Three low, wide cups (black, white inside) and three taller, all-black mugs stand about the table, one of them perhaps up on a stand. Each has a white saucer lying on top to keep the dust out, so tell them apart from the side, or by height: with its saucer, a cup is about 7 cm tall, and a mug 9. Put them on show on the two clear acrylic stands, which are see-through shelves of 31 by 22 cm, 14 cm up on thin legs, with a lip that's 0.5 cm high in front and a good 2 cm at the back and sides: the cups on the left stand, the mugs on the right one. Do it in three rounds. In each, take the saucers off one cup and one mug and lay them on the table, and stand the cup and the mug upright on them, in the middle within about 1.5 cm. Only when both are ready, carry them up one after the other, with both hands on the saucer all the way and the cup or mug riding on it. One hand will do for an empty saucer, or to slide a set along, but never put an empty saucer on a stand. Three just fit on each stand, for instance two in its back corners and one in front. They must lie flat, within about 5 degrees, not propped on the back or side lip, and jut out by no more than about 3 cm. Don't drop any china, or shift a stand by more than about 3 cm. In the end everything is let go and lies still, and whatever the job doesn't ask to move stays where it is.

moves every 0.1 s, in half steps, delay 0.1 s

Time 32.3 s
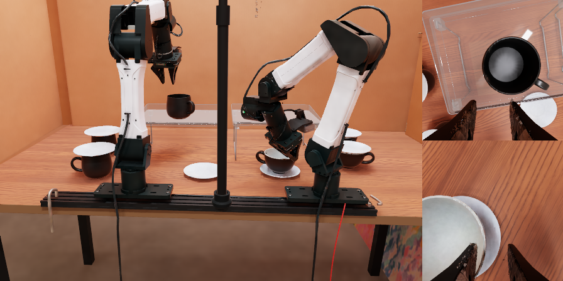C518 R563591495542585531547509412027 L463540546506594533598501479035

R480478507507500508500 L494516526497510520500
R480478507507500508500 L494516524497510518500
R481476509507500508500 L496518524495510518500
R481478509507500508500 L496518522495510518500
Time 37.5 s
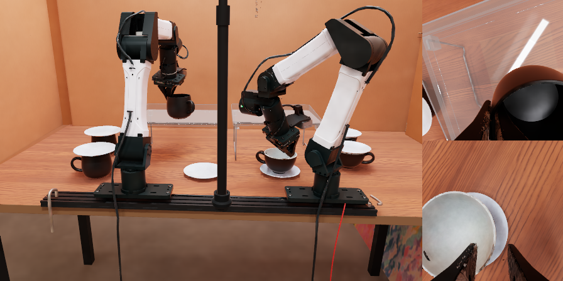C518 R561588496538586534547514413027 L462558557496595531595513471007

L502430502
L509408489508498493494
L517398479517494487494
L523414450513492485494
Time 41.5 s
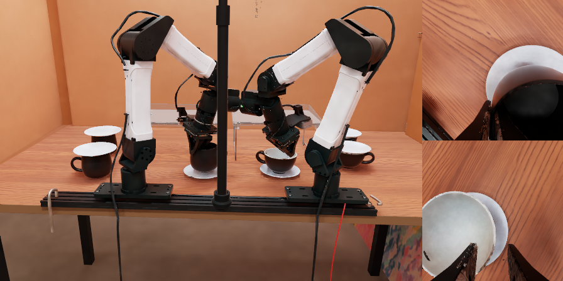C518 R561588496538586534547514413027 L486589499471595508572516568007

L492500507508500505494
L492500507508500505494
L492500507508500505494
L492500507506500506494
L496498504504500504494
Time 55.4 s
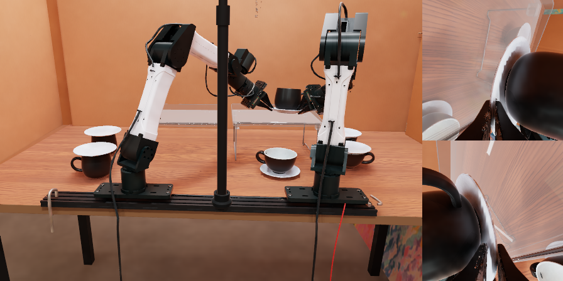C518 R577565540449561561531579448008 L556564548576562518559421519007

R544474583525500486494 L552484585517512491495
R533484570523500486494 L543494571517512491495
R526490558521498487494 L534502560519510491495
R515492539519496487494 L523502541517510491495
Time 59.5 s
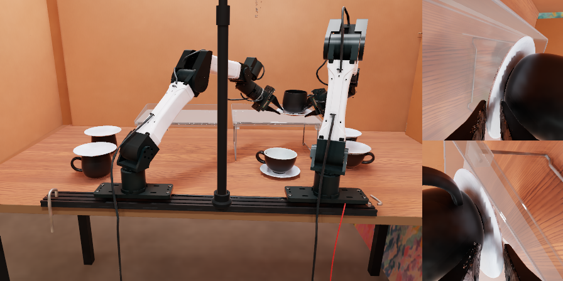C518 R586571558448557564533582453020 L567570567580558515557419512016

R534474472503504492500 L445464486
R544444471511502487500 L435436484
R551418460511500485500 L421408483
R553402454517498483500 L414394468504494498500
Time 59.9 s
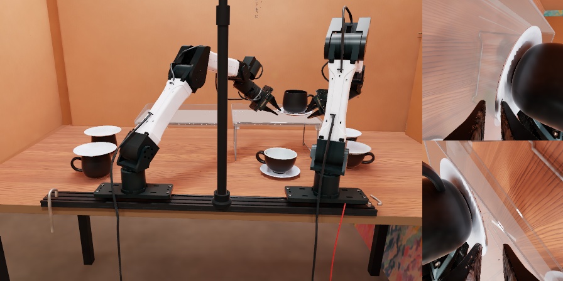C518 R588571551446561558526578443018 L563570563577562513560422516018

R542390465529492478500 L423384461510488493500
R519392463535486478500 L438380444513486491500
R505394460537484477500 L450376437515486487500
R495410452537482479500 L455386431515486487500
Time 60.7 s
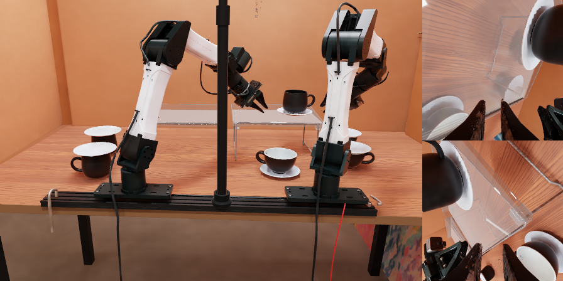C518 R594561531448565555530575441018 L548564543571567522563426523018

R466494450529484490500 L469444422509486487500
R467498452529484490500 L469452426509488485500
R469502456529484490500 L469458428509488485500
R471506460529484490505 L469466430509488485500
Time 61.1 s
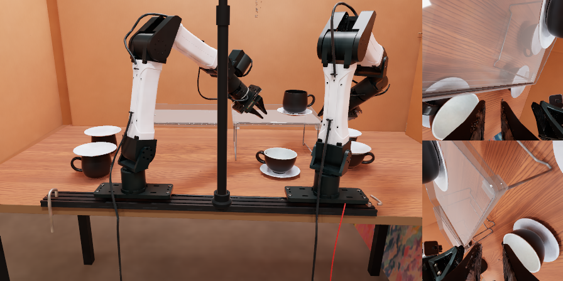C518 R589567520445564553532575442018 L545566530569567526562426525018

R473508462529486490505 L471472432507488487500
R475510464529486488500 L472478436507488485505
R478514467531486488500 L474484440507488485505
R480516471531486488500 L472492444507488485500
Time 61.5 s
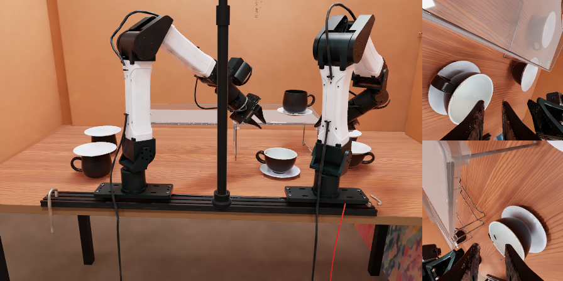C518 R585575511443564551532575443022 L542572517568567530562426527021

R480520471531488488500 L472496448507490485500
R480520473531488486500 L473502454505490486500
R480522473531488486500 L475506456505490486500
R482524477531488486500 L477512461505490484500
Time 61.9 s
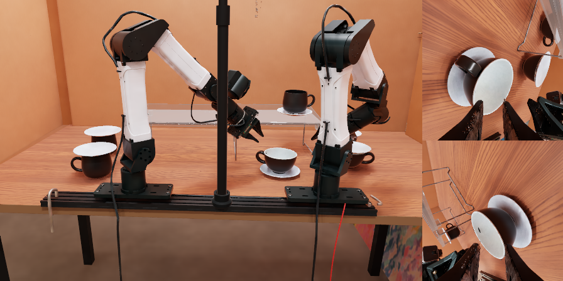C518 R581583503441563550533576444022 L539580507566567533561426528022

R484528477529488488500 L478518465503492484500
R487532479529488486500 L480524471503492484500
R487536481529488486500 L484532475501494486500
R485538485527488488500 L487542481499494490500
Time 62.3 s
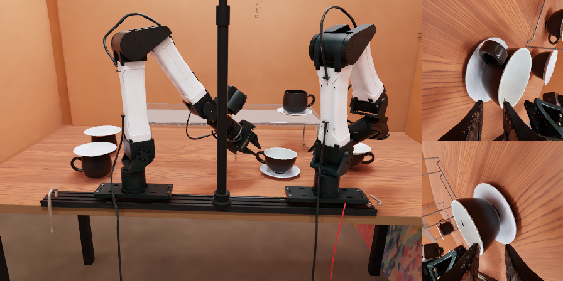C518 R577591496440562551535577447022 L537588501568563536557423527022

R487532491525488488500 L487544485498496494500
R492524495523488488500 L491530491497496492500
R498510502523492488500 L496506496499498490500
R501510508523492488500 L500498498499500490500
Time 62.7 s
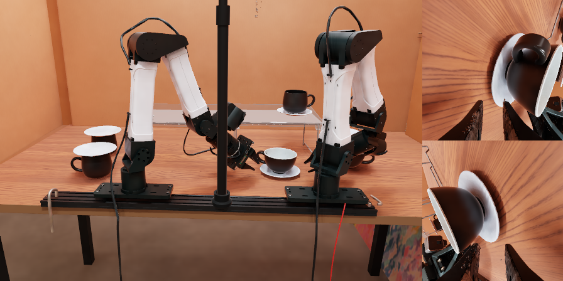C518 R574598492438560550536578450022 L536599498567564537557423529022

R501510512523492486500 L504494500499500488500
R499510510521494489500 L504496500499500490500
R497506510519494491500 L502496498499500490500
R499504512519494491500 L504492500501500490500
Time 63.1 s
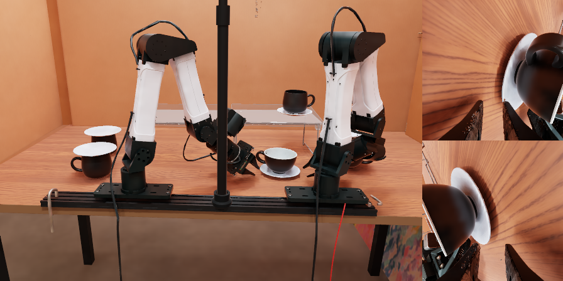C518 R573602491438561550538579452022 L536603498567564537556423530022

R499502512519494491500 L504490500499500490500
R499502512519494491500 L504490500499502490500
R497502512519494491500 L504486502499502488500
R499498514519494491500 L500486500499502492500
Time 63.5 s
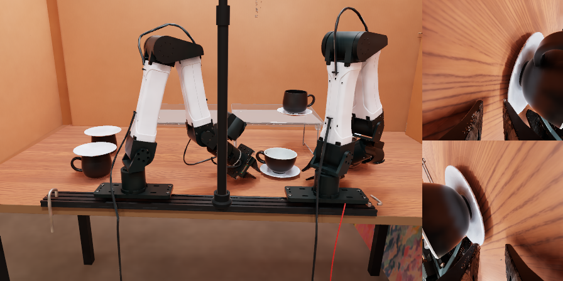C518 R572604491438560550538579452022 L537605498568563538555422529022

R501492514519494491500 L498486498498502494500
R503490516519494491500 L496486498498502494500
R503490516519494491500 L496486496498502494500
R503490516519494491500 L496486496498502494500
R503490516519494491500 L496486496498502494500
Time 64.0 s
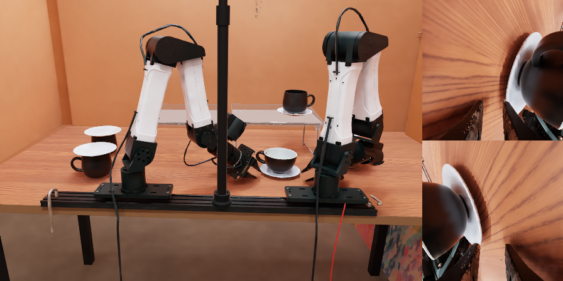C518 R572605491438561550538579452022 L538605498569562538555421529022

R501488514518496493500 L496486496498502494500
R503488512516498495500 L498486498
R503492508510498497500 L500486498
R502496506506500498500 L504486500
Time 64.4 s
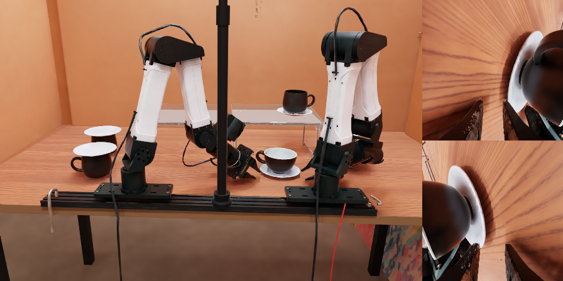C518 R572604492438559552542581458022 L537605497569562537554421529022

R502498504 L504486502
L506486506
L504488506
L504492506
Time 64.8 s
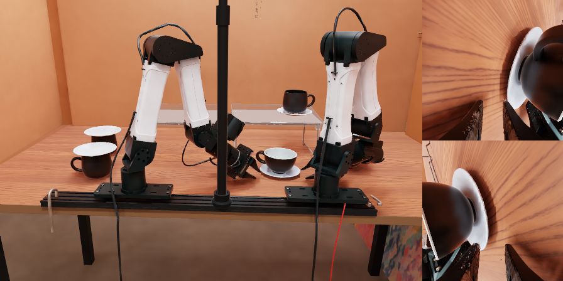C518 R572603493439558554543581460022 L537605496570561536554421529022

L502494506
L502494506
L502494506
L504496504
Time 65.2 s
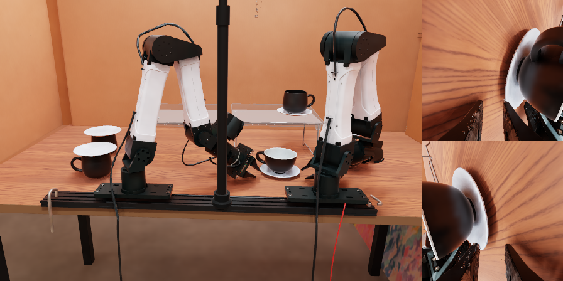C518 R572603493439558554543581460022 L537604497571561536553421529022

L504498502
L504498502
L504498502
L504498502
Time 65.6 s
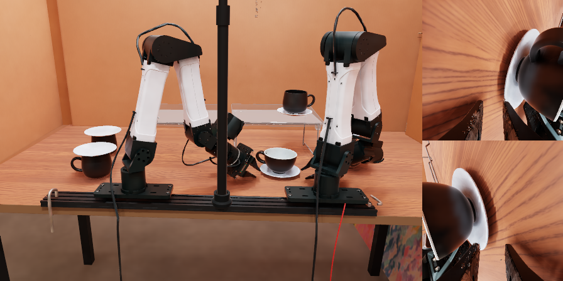C518 R572603493439558554542581459022 L537604497571561536553421529022

L504498500
L504498502
L504498502
L504498500
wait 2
R494518506 L509508507
R491534513 L515516513
R484530507494500506500 L511520513
R476520502491502513500 L507528510
R478522498489502509500 L509528507
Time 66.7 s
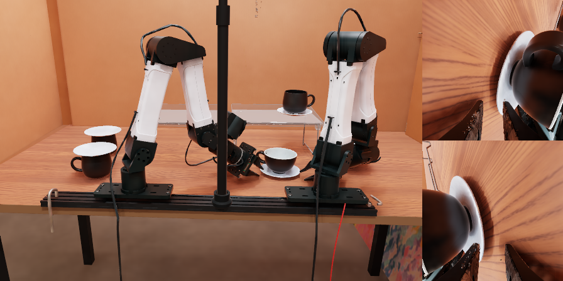C518 R572606496440557556545582465022 L540604499571559537552420529022

R476522498484502507500 L515522509
R476520498482502505500 L515518511
R481522493480504503500 L511514509
R487520491480506501496 L507518508498500504496
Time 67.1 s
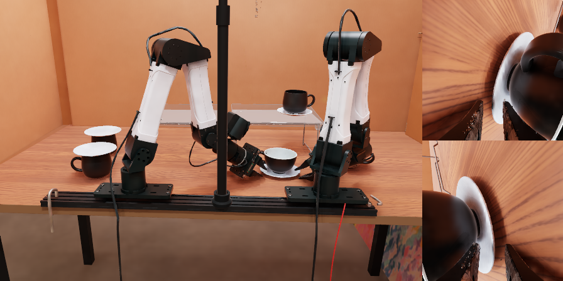C518 R568606499437553557543584468022 L543604501572558538551419529022

R489518493480506499500 L504520504498500506500
R490516495482504497500 L504522506499500508500
R492514497484504497500 L504518506499500508495
R494514496486504497500 L506516506498500506495
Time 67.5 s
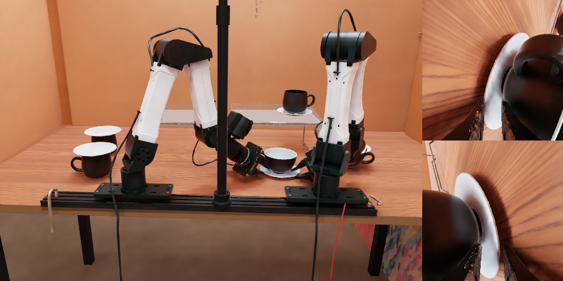C518 R566606500437555555543583465019 L545604502572559537551419529018

R500514496488504499500 L504514504
R502512494490504499500 L504512504
R504512494492504497500 L500512502
R504512494492504497500 L500512502
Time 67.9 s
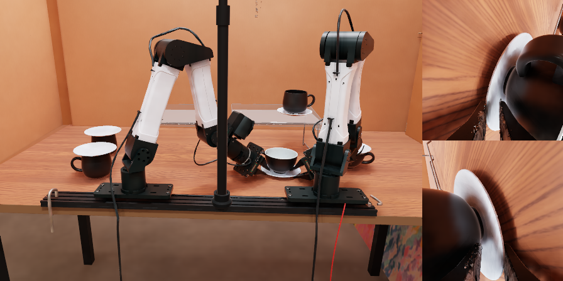C518 R565607500438556554542583463019 L546605502571560537552420529015

R503512492492502497500 L500512502
R503512492492502497500 L500512502
R504512494494502496500 L500510502
R504512494494502496500 L498508500
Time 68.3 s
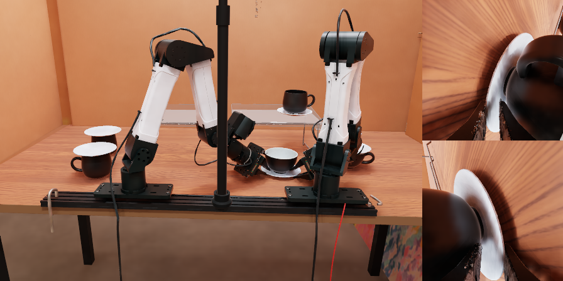C518 R565607500438556555541583462019 L546605502571560537552420529015

R504510494494502496500 L496508498
R504510494494502496500 L496506498
R504510494494500496500 L496506498
R502510494494500496500 L496504498
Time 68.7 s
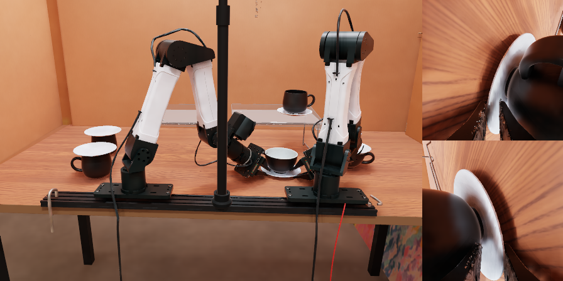C518 R565607500438556555541583462018 L546606502571560537552420529015

R504510496 L496504498
R504510496 L496504498
R504510496 L496504498
R504510496 L496504498
R504510496 L496502500
R504510496 L496502498
R504510496
R504510496
R504510496
R504510496496500496482 L498502498500500500486
R504510496496500496482 L498502498500500500486
R498502498498500500493 L498502498500500500494
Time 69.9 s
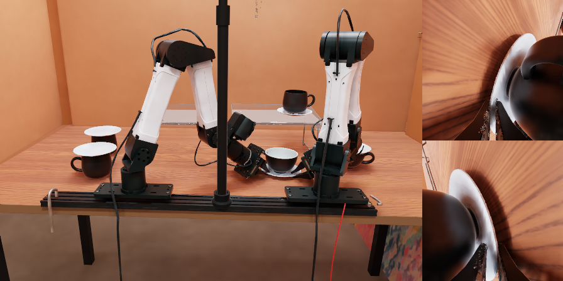C518 R566607500439558554542582460009 L546606502571560537553420529008

R500502498500500500493 L498502498500500500494
R500502498500500500493 L498502498500502500494
R496480498508498497493 L494480498508500499494
R492458499516498497493 L490458499516500499494
R482434499518496495493 L480432497514498499494
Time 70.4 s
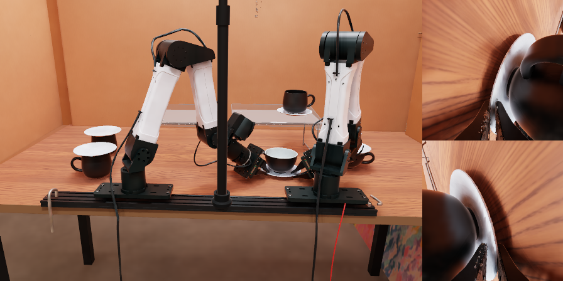C518 R565607499439559553542581459008 L545606501571560536552420529008

R474414508520492497493 L474410504516492499494
R471400520524488498493 L469394512518488499494
R472398524526486496493 L469392516518486497494
R472392528526486496493 L469388518520486495494
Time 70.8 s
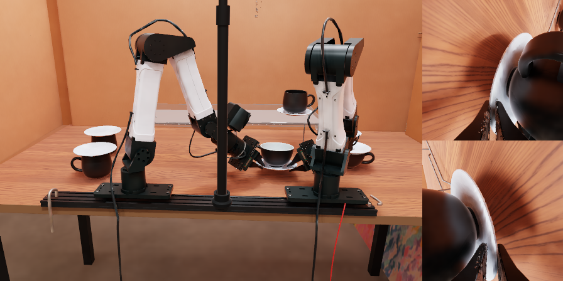C518 R560599495438560551541580455008 L540597497570562535554422530008

R472390528528486494493 L469386518520486495494
R468392526526486494493 L465386514520484495494
R466392524524486494493 L465386514520486495494
R466392524524488494493 L463388517520486493494
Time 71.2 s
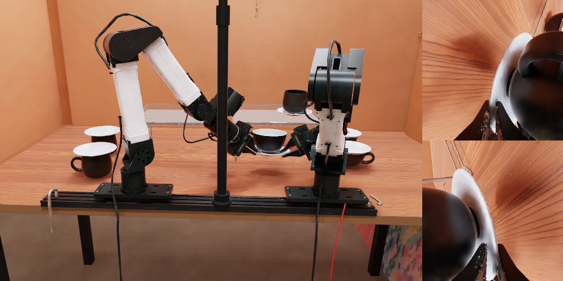C518 R554587495434558548543581459008 L534585496568563539553422533008

R464394525522490494493 L461386517520486493494
R458396529522490494493 L457388519520486495494
R456398531522492494493 L453390523520486495494
R450404536522494494493 L450394528520486495494
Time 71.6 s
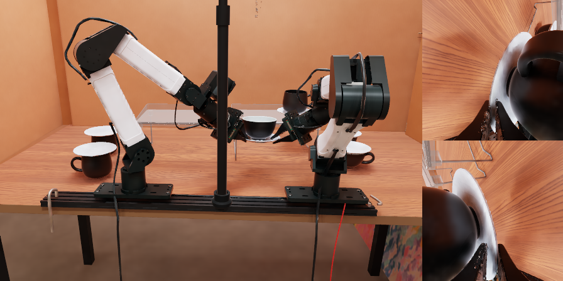C518 R545576495431558543546581463008 L526575495565563543551422536008

R448408538522494494493 L446396532520488495494
R445414542520494497493 L442402538520488495494
R441416548520494497493 L441408542518488495494
R439426550520494499493 L437416544518488495494
